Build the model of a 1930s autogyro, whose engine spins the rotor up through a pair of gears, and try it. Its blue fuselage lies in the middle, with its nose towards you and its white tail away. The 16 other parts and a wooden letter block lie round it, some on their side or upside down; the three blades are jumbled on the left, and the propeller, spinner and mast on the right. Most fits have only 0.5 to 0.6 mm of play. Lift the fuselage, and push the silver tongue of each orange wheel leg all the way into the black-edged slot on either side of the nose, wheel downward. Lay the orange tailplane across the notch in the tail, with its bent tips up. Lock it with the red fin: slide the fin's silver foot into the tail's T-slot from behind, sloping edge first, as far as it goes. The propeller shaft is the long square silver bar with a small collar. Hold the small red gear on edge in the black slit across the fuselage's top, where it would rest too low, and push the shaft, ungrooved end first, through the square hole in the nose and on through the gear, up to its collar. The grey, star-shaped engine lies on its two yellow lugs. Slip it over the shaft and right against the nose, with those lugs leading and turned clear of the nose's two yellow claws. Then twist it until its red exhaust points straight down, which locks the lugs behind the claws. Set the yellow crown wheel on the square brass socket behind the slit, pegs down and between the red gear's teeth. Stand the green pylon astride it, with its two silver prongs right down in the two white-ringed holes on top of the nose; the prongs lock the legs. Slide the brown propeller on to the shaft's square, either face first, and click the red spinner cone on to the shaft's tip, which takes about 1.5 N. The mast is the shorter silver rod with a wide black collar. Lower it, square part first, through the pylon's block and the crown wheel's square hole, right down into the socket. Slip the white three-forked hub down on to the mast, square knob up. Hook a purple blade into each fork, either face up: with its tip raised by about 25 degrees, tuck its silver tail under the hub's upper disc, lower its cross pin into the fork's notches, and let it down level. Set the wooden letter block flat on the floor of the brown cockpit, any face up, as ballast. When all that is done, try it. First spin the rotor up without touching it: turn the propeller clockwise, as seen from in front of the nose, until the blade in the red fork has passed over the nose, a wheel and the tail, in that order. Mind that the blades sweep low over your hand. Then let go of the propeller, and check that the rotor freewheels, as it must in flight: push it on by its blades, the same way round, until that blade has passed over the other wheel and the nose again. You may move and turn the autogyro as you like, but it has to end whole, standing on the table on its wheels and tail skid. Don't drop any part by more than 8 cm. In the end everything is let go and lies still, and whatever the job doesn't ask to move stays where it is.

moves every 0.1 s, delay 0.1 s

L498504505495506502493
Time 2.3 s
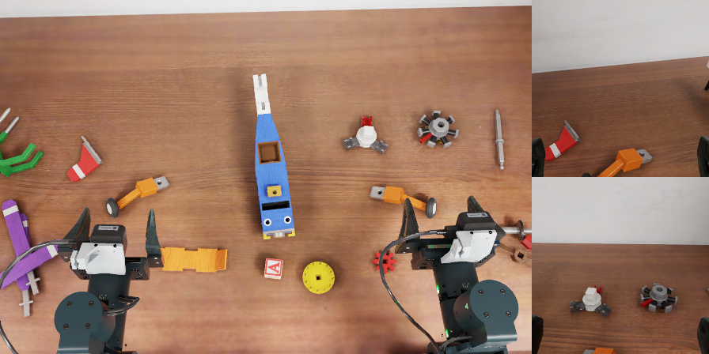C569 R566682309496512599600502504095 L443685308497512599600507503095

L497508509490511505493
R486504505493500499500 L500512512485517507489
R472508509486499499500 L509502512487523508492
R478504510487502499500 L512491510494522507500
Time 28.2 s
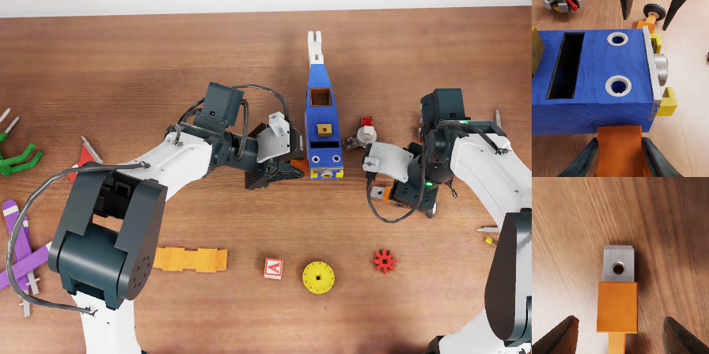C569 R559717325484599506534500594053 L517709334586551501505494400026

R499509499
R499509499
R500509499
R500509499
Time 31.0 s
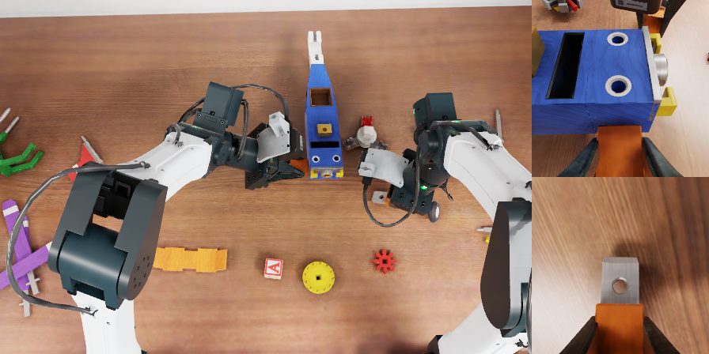C569 R558718323484599500533506594026 L517709334586551501505494400026

R491460523508487519490
R489465523508485522490
R487472523507483524490
R486483521506482525490
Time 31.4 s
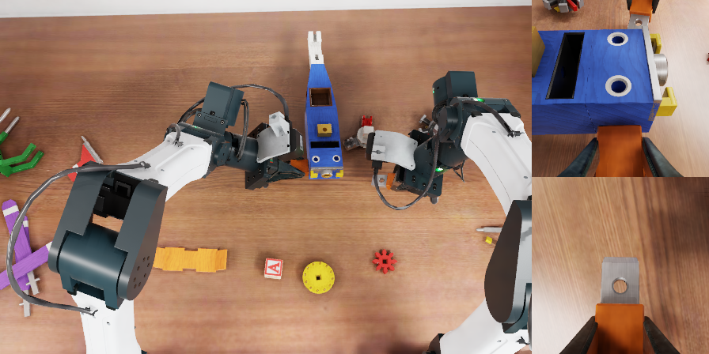C569 R557709329467594499520508598026 L517709334586551501505494400026

R486487521507482526490
R484491520507484525490
R483492519508486523490
R484491516508489518490
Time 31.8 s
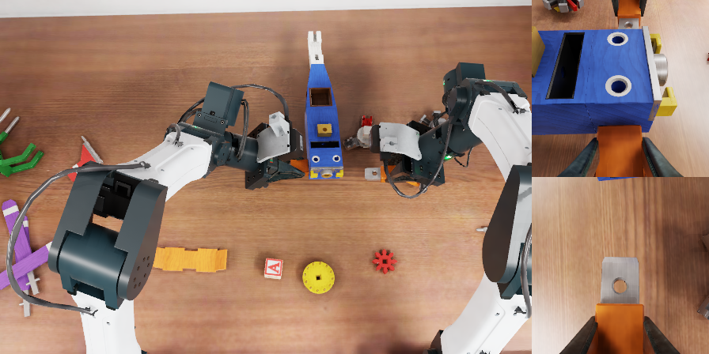C569 R554711332451587493505510599026 L517709334586551501505494400026

R486488513507493513490
R487486511506497510490
R487485509505498508490
R488487509504499507490
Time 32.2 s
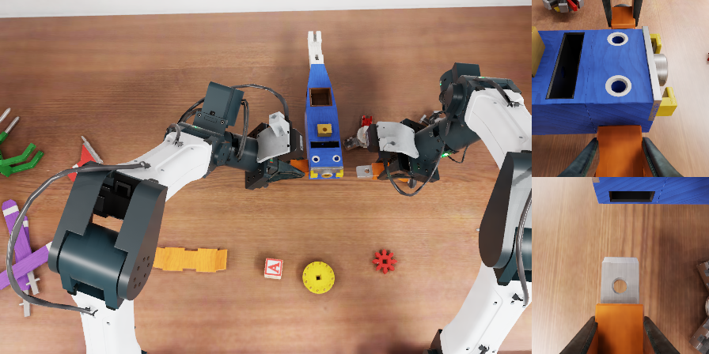C569 R551711333443582492498508600026 L517709334586551501505494400026

R486487509504499506490
R486488509504500505490
R489488508503500505490
R492488507503501505490
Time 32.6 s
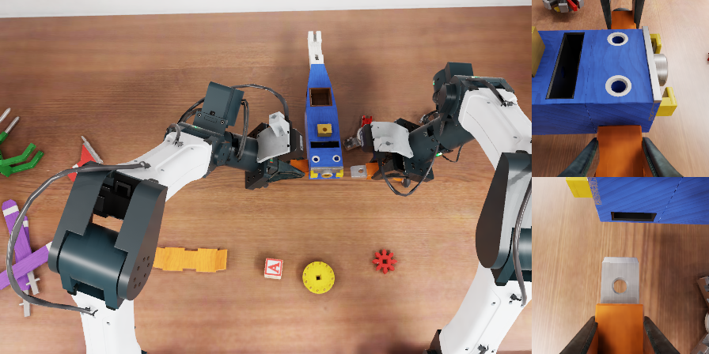C569 R548711333443582491495507600026 L517709334586551501505494400026

R495488507503501505490
R495488507503501505490
R495488507503501505490
R495488507503501505490
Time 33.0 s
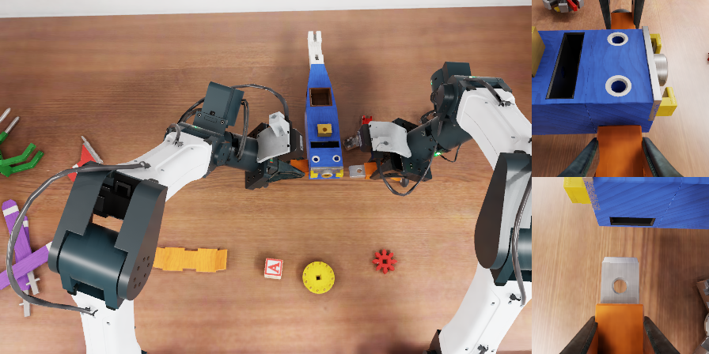C569 R548711333442581491496508600026 L517709334586551501505494400026

R496489507503501504490
R498490506503501503490
R499492505
R500495503
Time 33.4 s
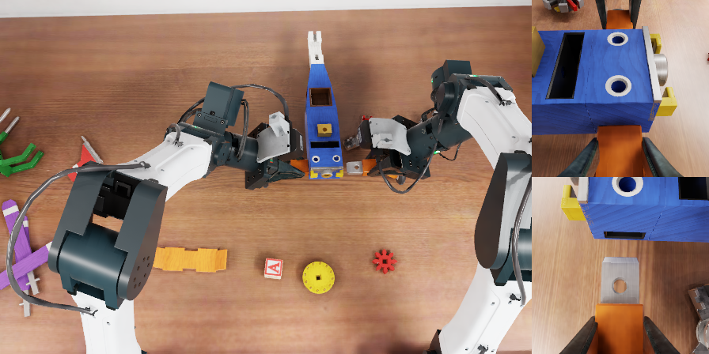C569 R546709334439579493496506600026 L517709334586551501505494400026

R501496502
R502497501
R502497501
R501497501
R500498501
R500498500
hold
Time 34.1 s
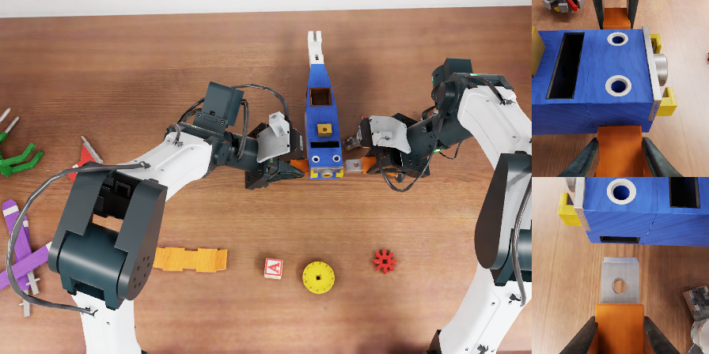C569 R546709335439579494496505600026 L517709334586551501505494400026

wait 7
R499502499499500501490
R497504498498501503490
R497504498498501503490
R497504498498501503490
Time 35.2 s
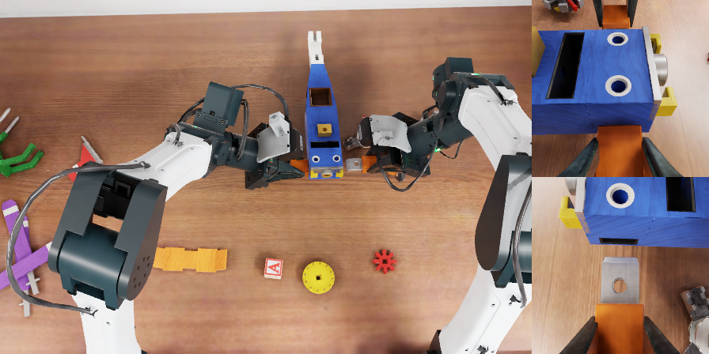C569 R546708335439579494496504600026 L517709334586551501505494400026

R497504497497501502490
R497504497497500502490
R497504497498500502490
R498504497
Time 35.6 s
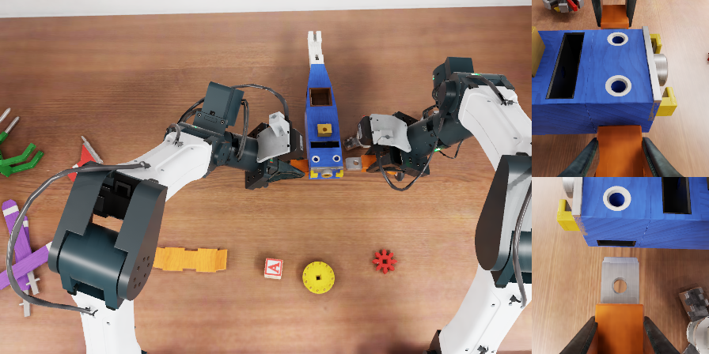C569 R546708335438578495497504600026 L517709334586551501505494400026

R498504497
R498505497
R499505497
R500505497
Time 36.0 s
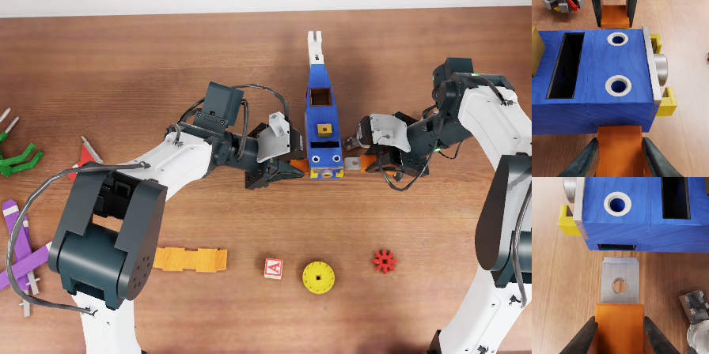C569 R545708335437577495497505600026 L517709334586551501505494400026

R500504498
R500504499
R500503500
R500503500
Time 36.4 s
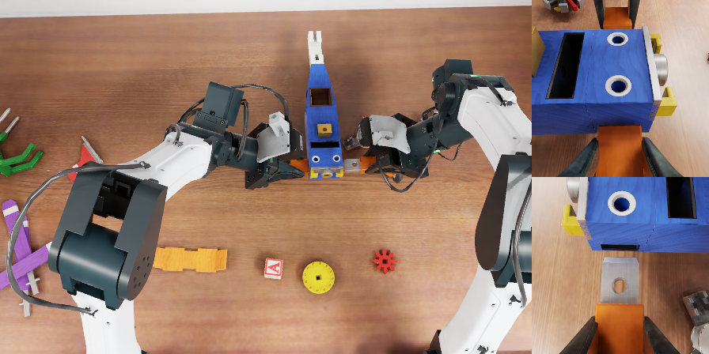C569 R545708335437577494497505600026 L517709334586551501505494400026

R500502500
hold
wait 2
R497500500
R494500500
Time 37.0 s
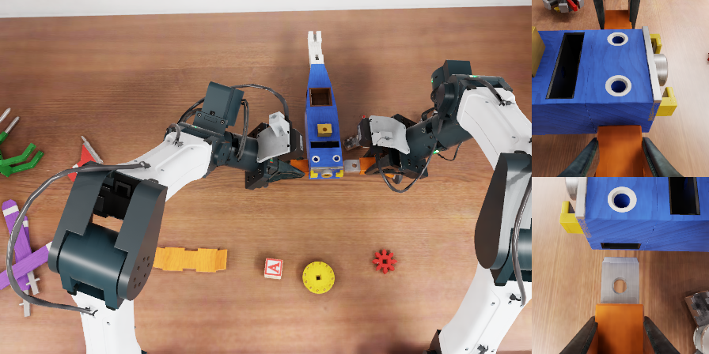C569 R545709335437577494497506600026 L517709334586551501505494400026

R495500499
R496500499
R497499499
R497499499
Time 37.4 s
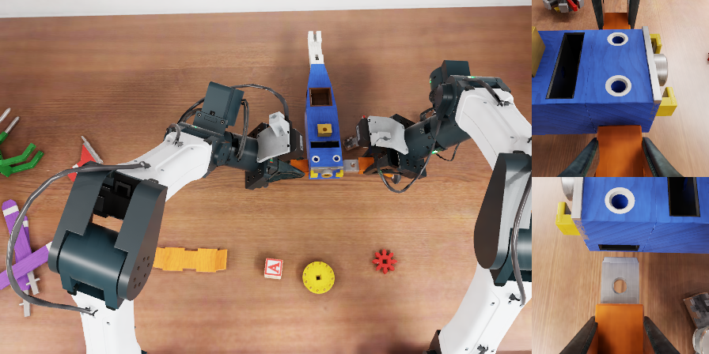C569 R545709335437577494497505600026 L517709334586551501505494400026

R497499499
R498498499
R498498500
R497498500
R496498500
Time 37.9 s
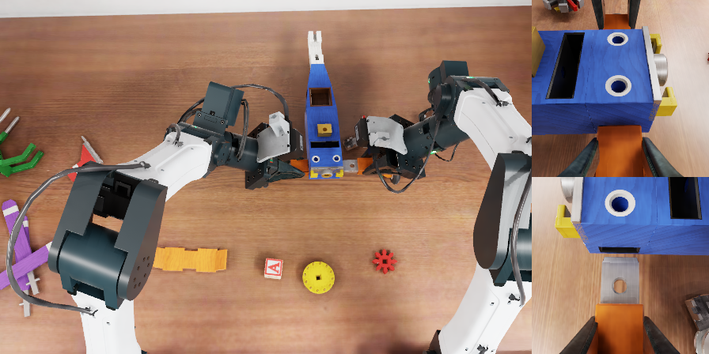C569 R544709335437577493497506600026 L517709334586551501505494400026

R497498500
R499498500
hold
R500498501
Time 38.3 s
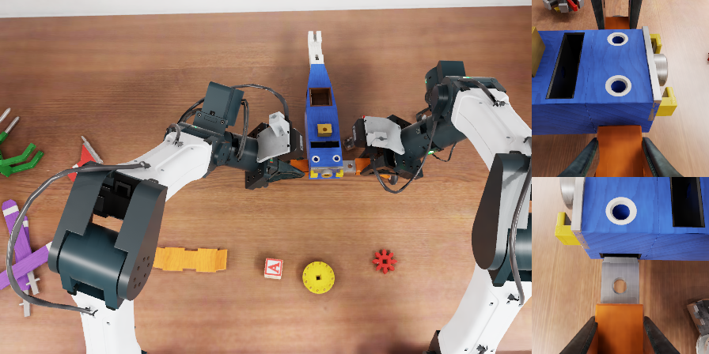C569 R543709335437577493497507600026 L517709334586551501505494400026

R498498501
R496498501
R496498500
R497497499
R498497499
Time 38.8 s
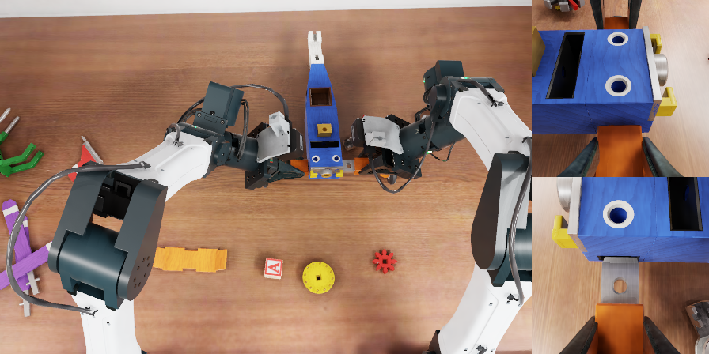C569 R543710335437577494498506600026 L517710334585552501505494400026

R498497499
R498497499
R498497499
R498497499
R498497499
R498497499
R498497499
R499498500
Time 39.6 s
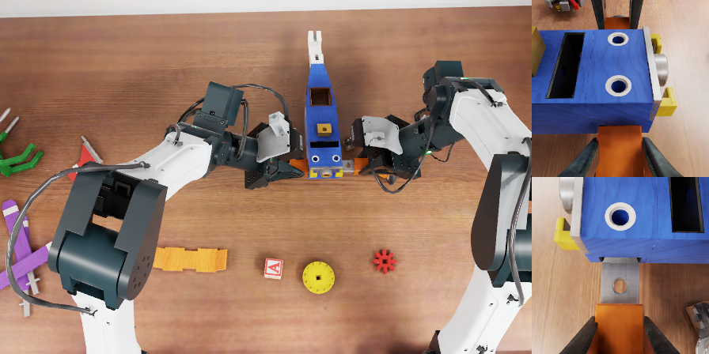C569 R542709335437577493498506600026 L517710334585552501505494400026

R501498501
R502498501
R502498501
R502499502
R502499502
R502499501
R501499501
R501499501
hold
